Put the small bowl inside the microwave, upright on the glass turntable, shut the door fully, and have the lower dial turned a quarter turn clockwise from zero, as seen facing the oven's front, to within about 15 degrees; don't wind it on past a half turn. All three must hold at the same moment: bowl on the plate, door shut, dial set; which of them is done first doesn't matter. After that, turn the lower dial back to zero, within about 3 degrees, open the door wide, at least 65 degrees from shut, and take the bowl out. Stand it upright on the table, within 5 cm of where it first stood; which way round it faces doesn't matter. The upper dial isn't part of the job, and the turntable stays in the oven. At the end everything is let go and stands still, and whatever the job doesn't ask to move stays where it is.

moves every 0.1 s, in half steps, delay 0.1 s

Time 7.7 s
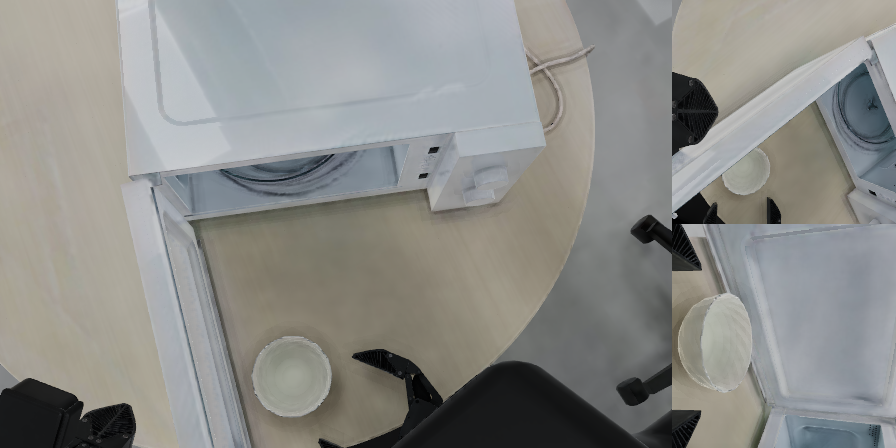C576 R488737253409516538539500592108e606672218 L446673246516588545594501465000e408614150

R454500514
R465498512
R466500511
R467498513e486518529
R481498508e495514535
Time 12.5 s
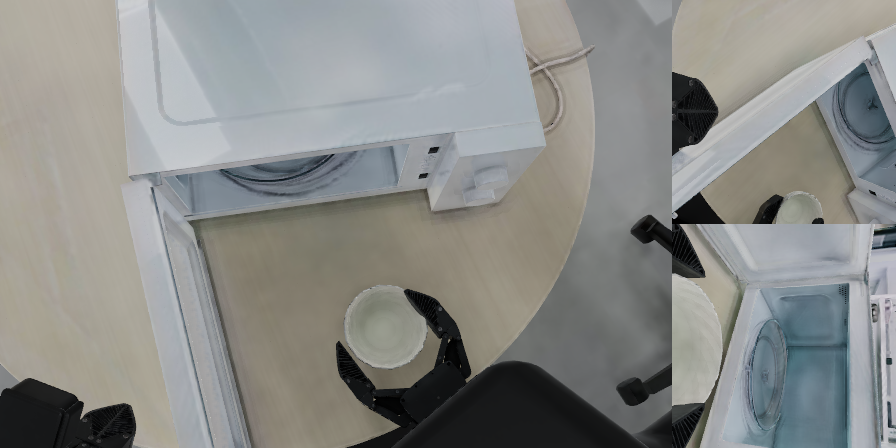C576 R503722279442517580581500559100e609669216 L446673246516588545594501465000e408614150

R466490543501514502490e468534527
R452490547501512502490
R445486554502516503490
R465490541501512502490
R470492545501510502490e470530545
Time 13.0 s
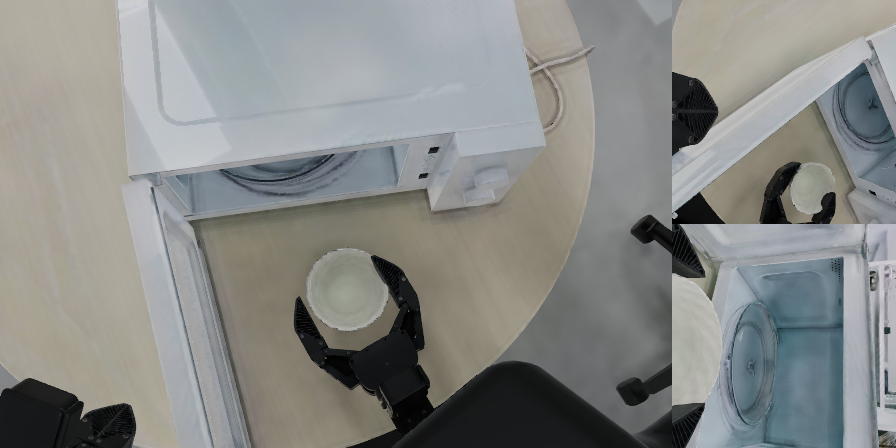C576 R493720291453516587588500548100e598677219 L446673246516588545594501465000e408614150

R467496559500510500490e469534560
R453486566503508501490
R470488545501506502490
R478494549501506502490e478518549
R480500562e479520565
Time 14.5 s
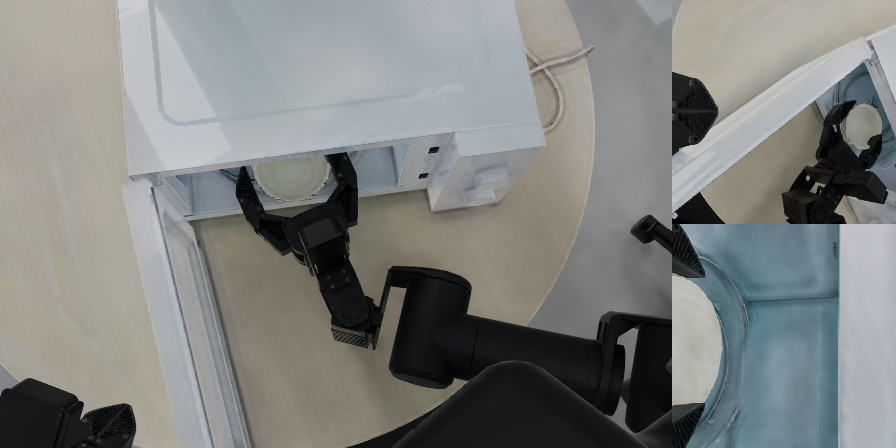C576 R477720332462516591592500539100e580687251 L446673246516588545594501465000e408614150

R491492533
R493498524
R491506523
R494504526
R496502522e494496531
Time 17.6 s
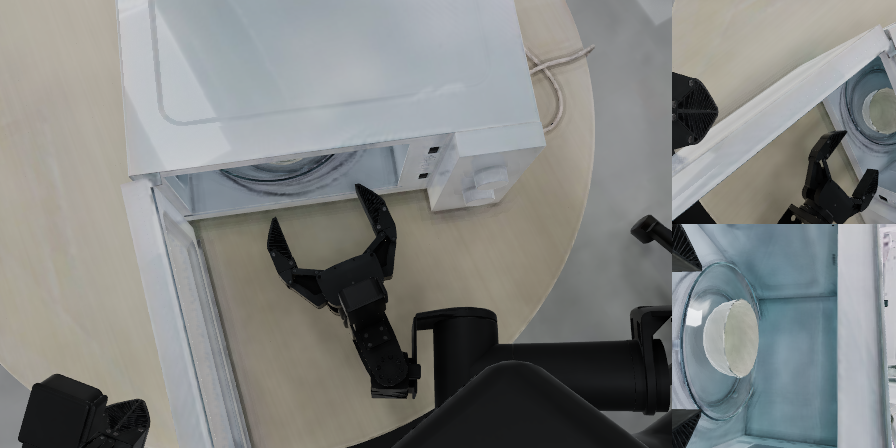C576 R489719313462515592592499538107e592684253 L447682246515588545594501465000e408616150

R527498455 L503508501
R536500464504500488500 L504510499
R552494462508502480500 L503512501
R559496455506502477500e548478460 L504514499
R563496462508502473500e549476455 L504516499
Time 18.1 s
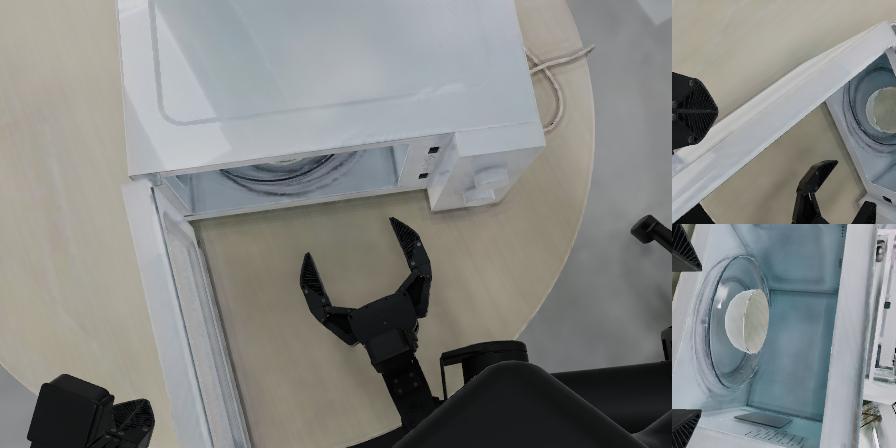C576 R500717303465514593592486537107e601680249 L447685247515588545594501465000e408617150

R573500469510504469500 L504518499
R552500481507502478500 L504514499
R549498483509502477500e532478469 L514506500
R562494482513504469500e537472458 L524502500
R570502481512504465500 L542502501
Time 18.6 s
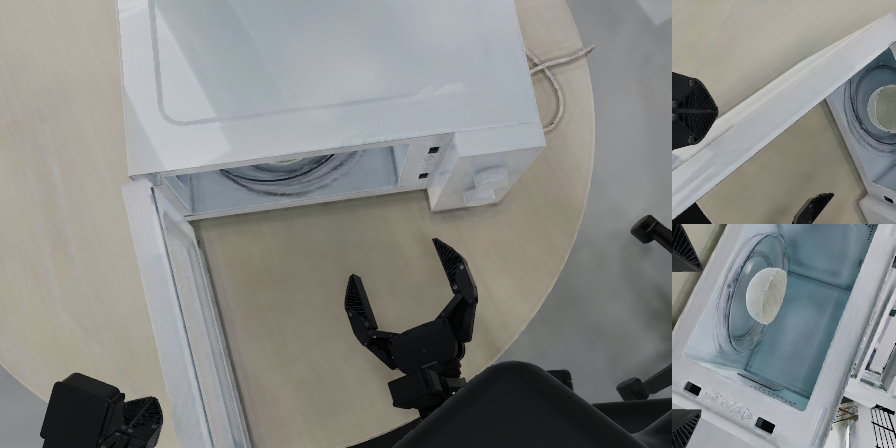C576 R514716296470512595586461532107e610675241 L449688247516588545594501466000e408615152

R564502488512504465500 L557502502
R552502494511504466500e520480465 L570504503
R541502496510504469500e513482455 L571506508
R534504496507504478500 L556506503
R529504500507504478500 L556504508
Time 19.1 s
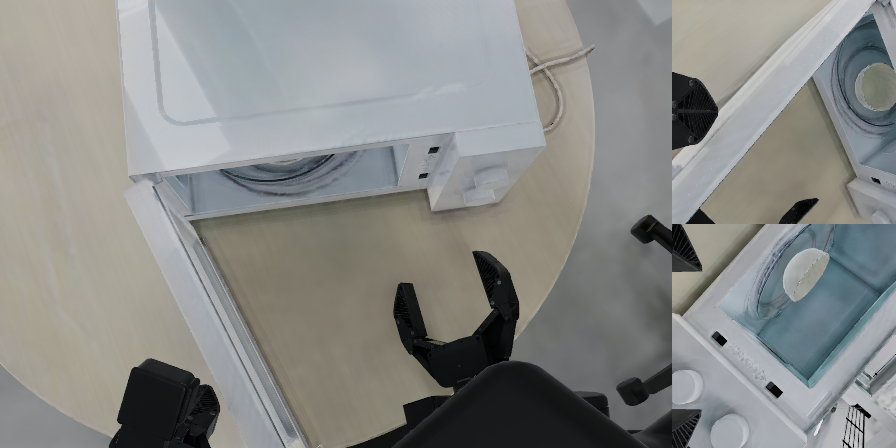C576 R527716294476509597572435524107e616670233 L464688250515588545594501466000e404595168

R531502503510504472500 L562500520
R524502503509504477500e499492467 L556502518
R522504504507504478500e496492462 L554504522
R532510505507506471500 L559502530e512492606
R525506505506504477500 L550500527e512502584
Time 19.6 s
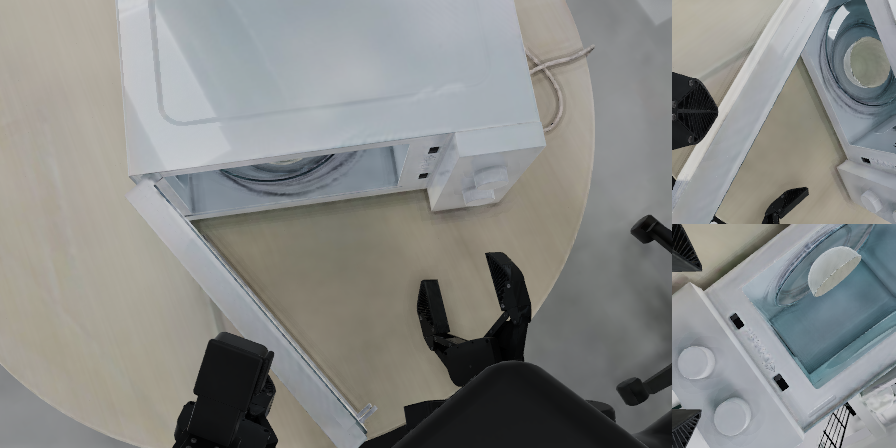C576 R534717295481506598556419516107e616669228 L477688255515588545594501466000e405585192

R521504505507502478500 L549500532
R523506506510504472500 L552498544
R521506505507504476500e491500477 L546498539
R518504505507502478500e490498475 L541498542
R528508505508504473500 L544500550
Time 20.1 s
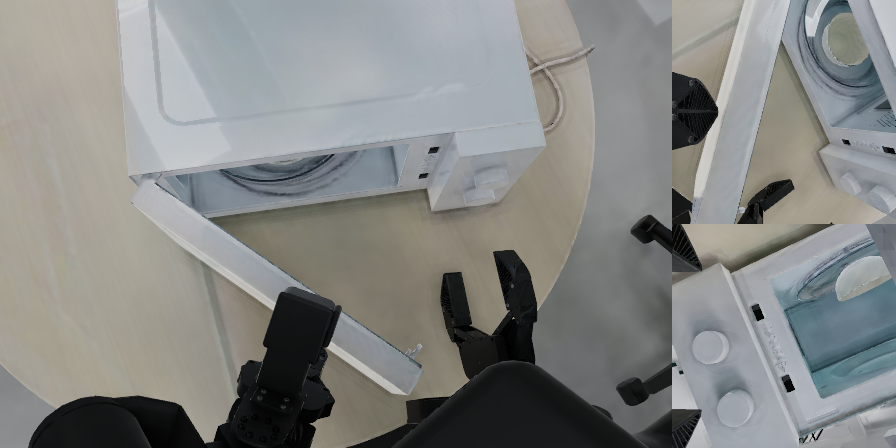C576 R539717296484502599537408508107e615669226 L489688263516588544594501465000e411584214

R523508506507504478500 L537498547
R509504503503502491500 L536496548e524510546
L538498559e529510550
L533498552
L529498553
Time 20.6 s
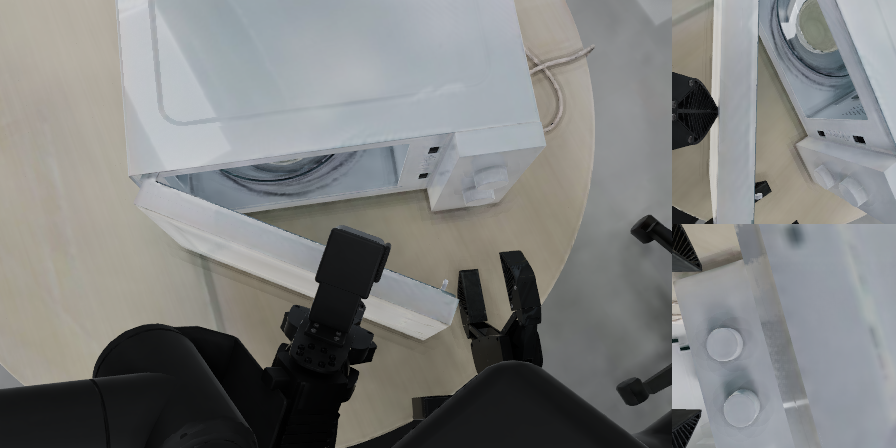C576 R542718297486500599526404504107e614669224 L499688276516588544594501466000e419585228

L529498560
Re497498488 L524496556
Re497498488 L518496558
R503504498 L517498556e514520524
L514496556e510524522
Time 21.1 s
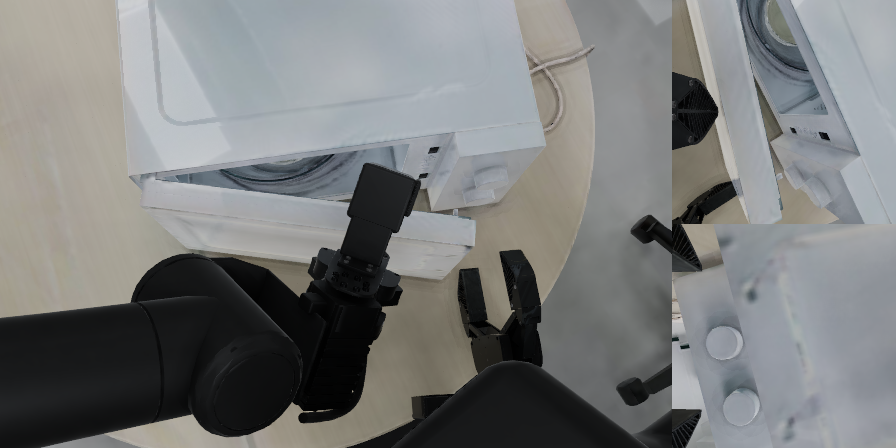C576 R542718297486500599526404503107e613669223 L504688289516588544594501465000e426586236

L509498535
L506498527
L505500528
L505498528e498522508
L504498524e495528506
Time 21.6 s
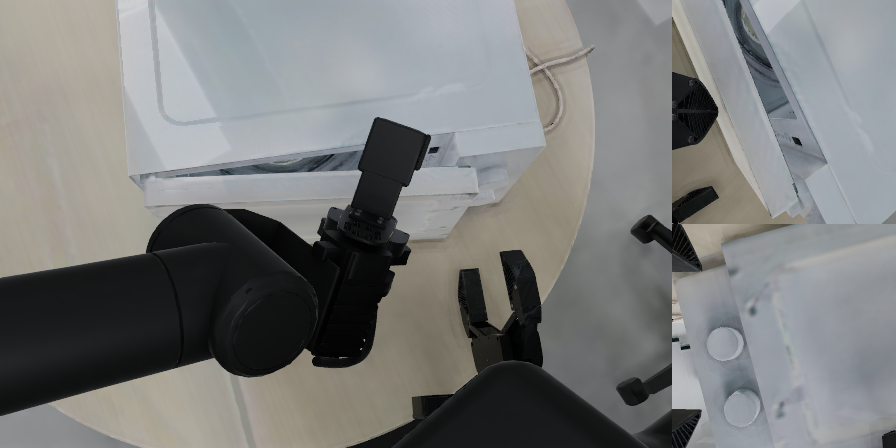C576 R542718297486500599526404503107e613669223 L506688297516588544594501465000e429589240

L504498517
L500496517
L500498517
L500498517e495520503
L501498516e492524503
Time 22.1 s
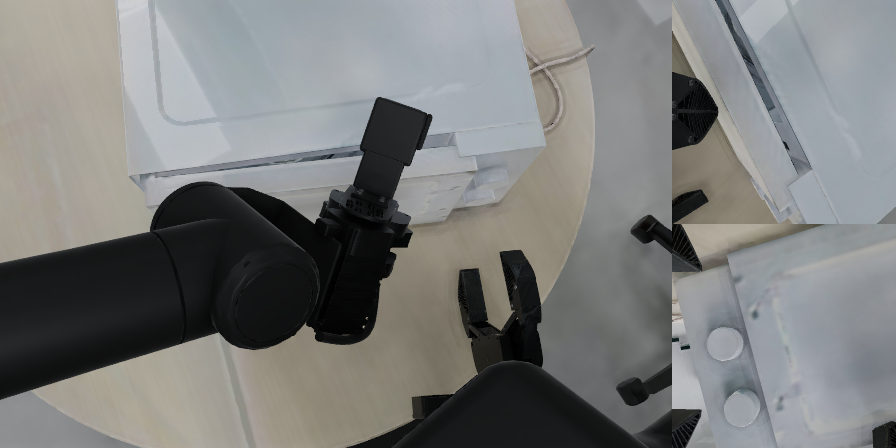C576 R542718297486500599526404503107e613669223 L507688301516588544594501465000e429592242

L502498513
L500498510
L498496508
L497496507
L497496507
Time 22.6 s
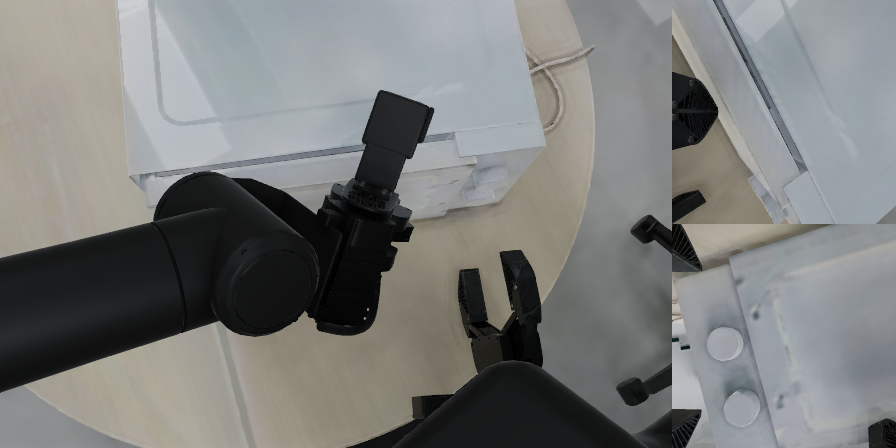C576 R542718297486500599526404503107e613669223 L507689302516588544594500465000e428595242

L497496507
L497496507
L497496507
L497496507
L497496507
L497496507
L499498506
L499498506
L499498506
L499498506
L499498506
L499498506
R499500523500502500460 L500480493
R494502545500502500460 L503464479
R495498549502502499460 L503452493
R497496541502502499466 L503458508e500484493
R497498531500500500483 L500462517e501490497
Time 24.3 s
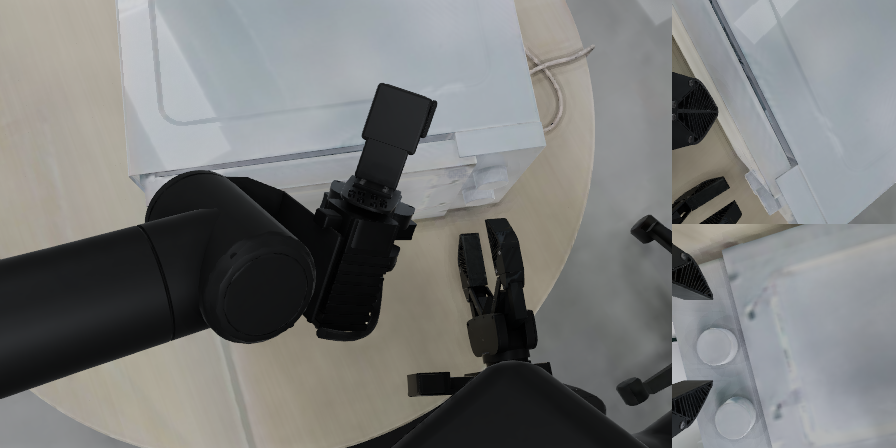C576 R542719304487500599525403504066e612670225 L507681302516588545594501466000e427592240

R497498521501500502491 L501482519
R499498513 L501500519
R500500510 L502508513
R498500508 L503508508
R498500508 L502508503
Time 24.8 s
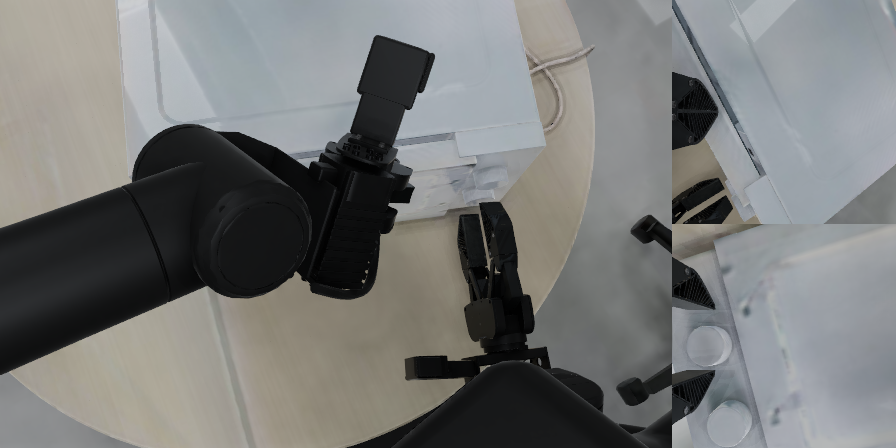C576 R541719308487500599526403503054e612671227 L506677309516587546594501466000e429591241

R500500507 L503510501e500520507
R500500507 L503510501e498524508
R499500506 L506510501
R499500506 L504508502
R501500504 L507508495
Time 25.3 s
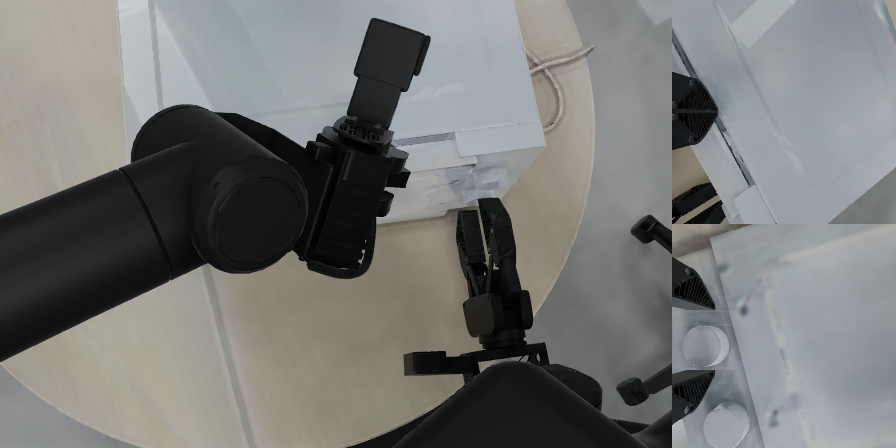C576 R541719309487500599526404503054e612672228 L505677313515587546594501467000e429594242

L508508490
L507508488
L507508488
L507508488
L507508488
L505506489
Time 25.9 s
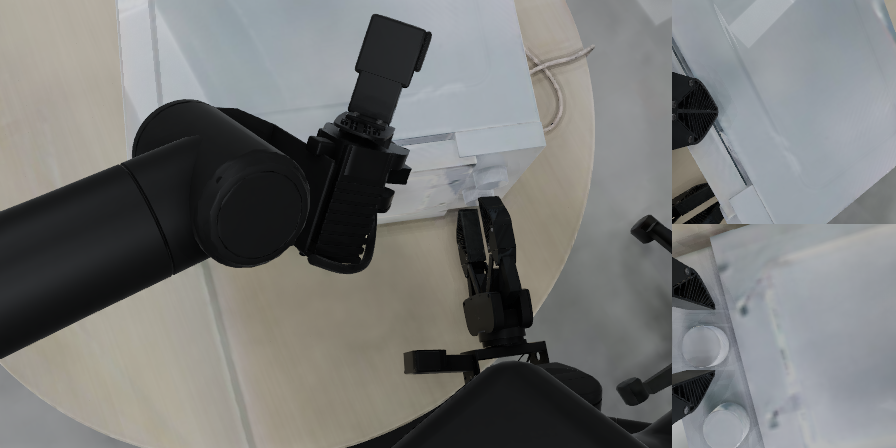C576 R541719310487500599526403503054e612672228 L506677313515588546594501466000e430594243

L503504493
L501504494
hold
hold
hold
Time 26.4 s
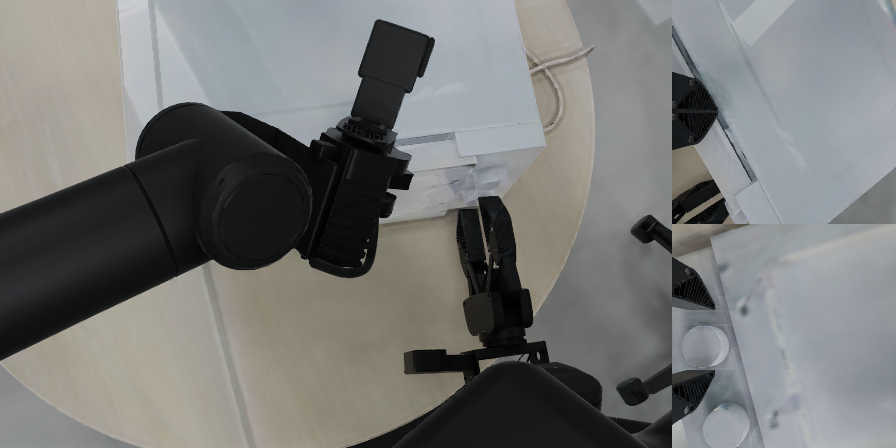C576 R541719310487500599526403503054e612672228 L506678312516588545594501465000e430594243

hold
R500500500500500500474
R500500500500500500474
R500500500500500500480
R500500500499500498491
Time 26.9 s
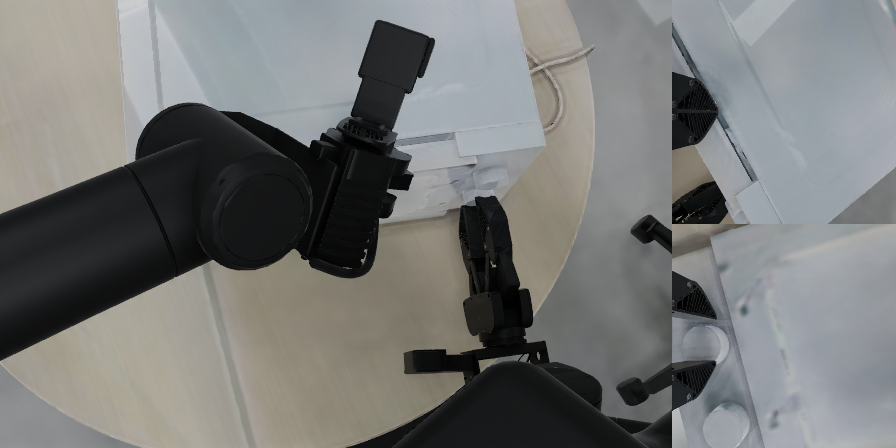C576 R541719310487500599526403503037e612672228 L506678312516588545594501465000e430594243

R500500500499500498491
R500500500500500500491
R500502500499500523490
R500500500494500545490
R500500500492500552490
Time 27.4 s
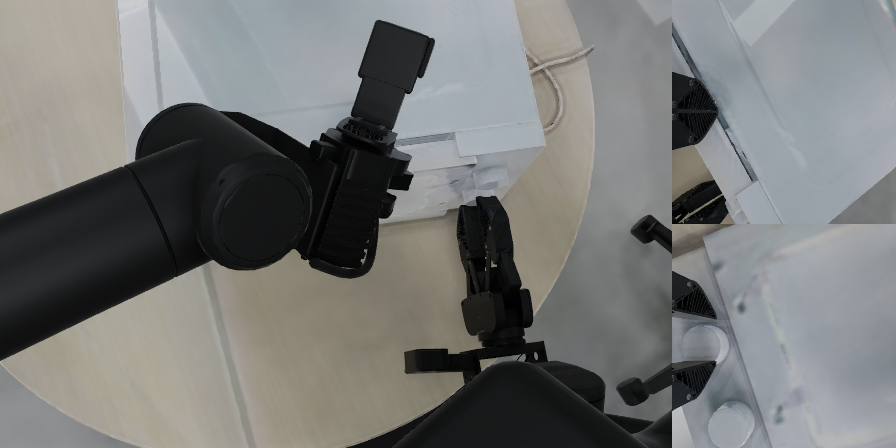C576 R541719310488499599537407504037e613671228 L506678312516588545594501465000e430594243

R500500500493500551490
R500500500493500551490
R500500500493500551490
R500502500493500551490
R500502500493498551490e495502489
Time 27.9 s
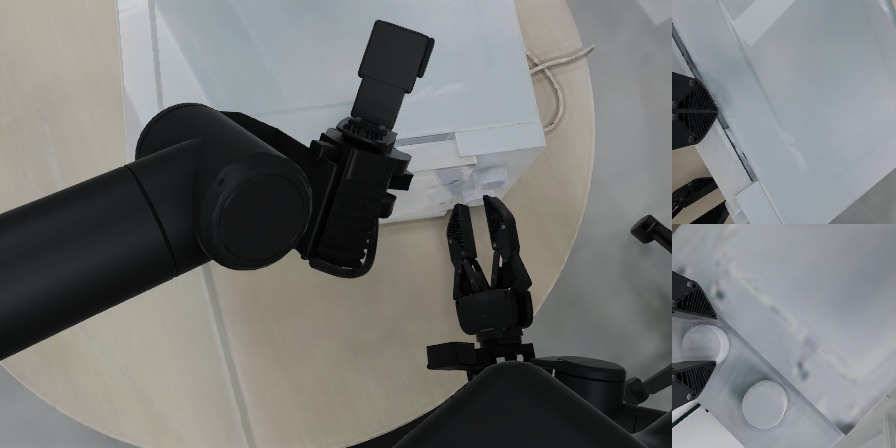C576 R541719310488500599576436509037e615670228 L506678312516588545594501465000e430594243

R500502500495498552490e490504485
R500502500493500551490
R500502500493500551490
R499502498493500551490
R499502498493500551490
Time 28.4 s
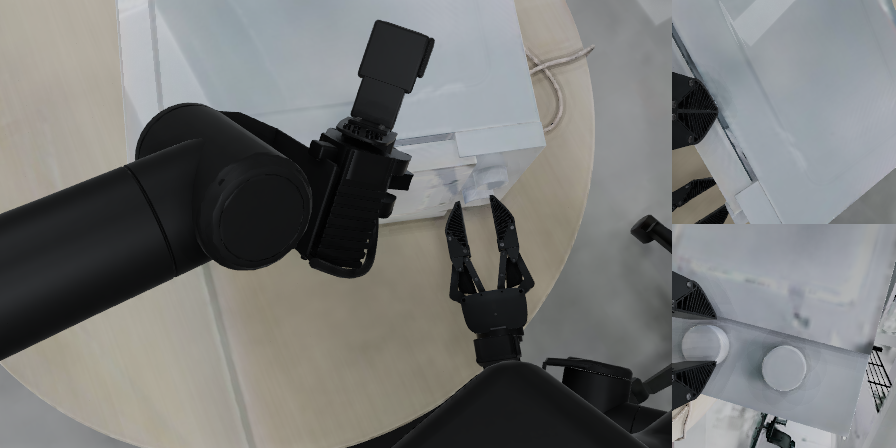C576 R541719310487500599597479513037e612671228 L506678312516588545594501465000e430594243

R497502499493502551490
R497502499493502551490
R497502499493500553490
R497502499496500529490
R497502499499500506490
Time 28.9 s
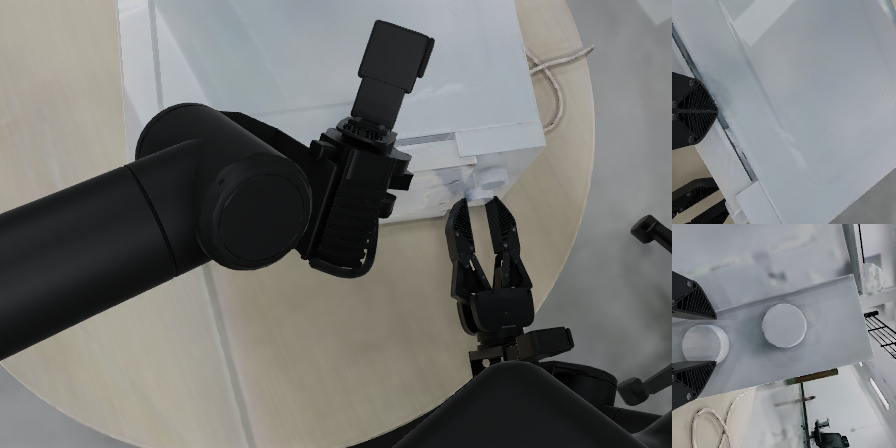C576 R541719310488500599596525512037e608675230 L506678312516588545594501465000e430594243

hold
hold
R497502499503500476490
R497502499504500453490
R500500500506500445490
R499500498506498445490
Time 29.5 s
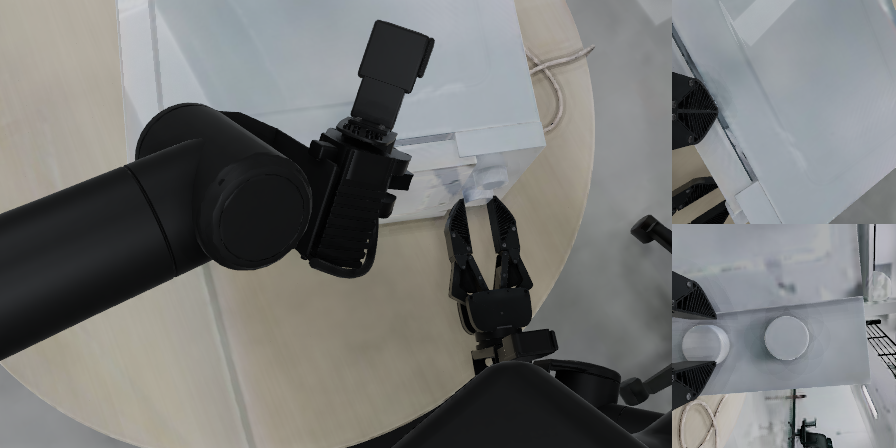C576 R541719310488500599599504512037e610674229 L506678312516588545594501465000e430594243

R499500498506498445490 Le496516501
R499500498506500445490 Le494520502
R499500498506500445490e505488472
R499500498504500446490e502488472 L499498503
R499502498504500446490 L499502503
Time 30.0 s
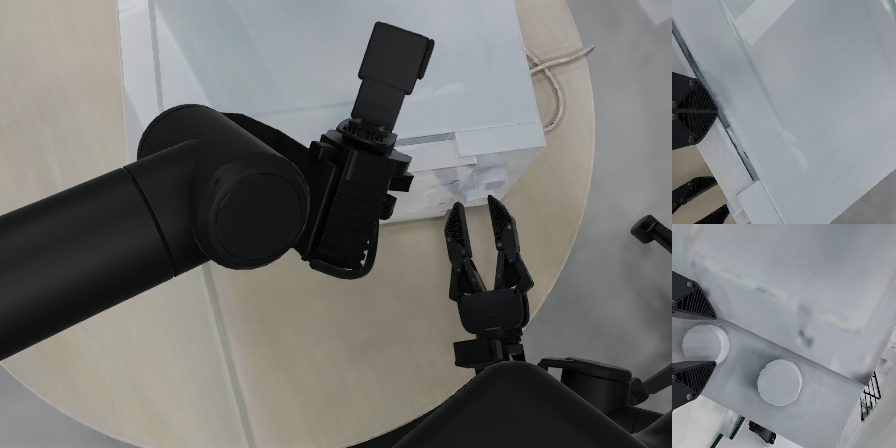C576 R541719310488499599588453510037e613670226 L506678312516588544594500465000e429596243

R499500498505500448490 L499508503
R499500498505500448490 L500512500
R499500498506500445490 L502514499e495526503
R499500498504500446490 L502514499e495530503
R499500498505500448490 L503514498
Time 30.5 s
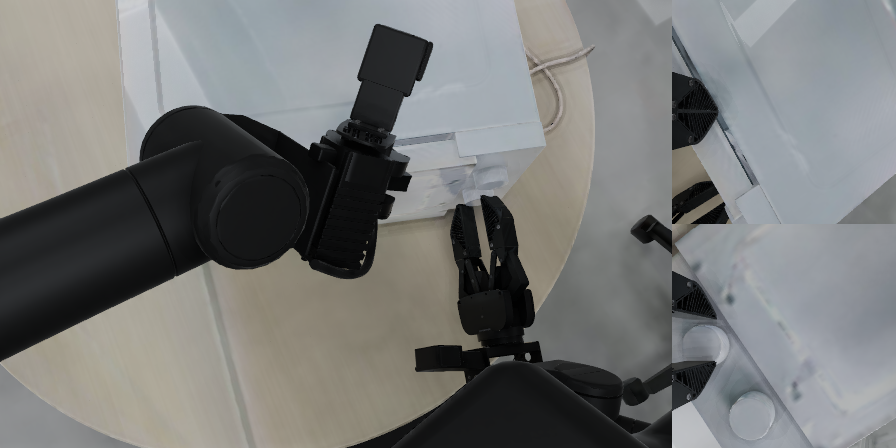C576 R541719310487500599553415506037e612670223 L506680312516588545594501465000e429598243

R499500498505500448490 L500512500499498498500
R499500498507500447490 L500512500
R499500498504500471490 L498512497
R496500498500500493490 L497512495
L497512495
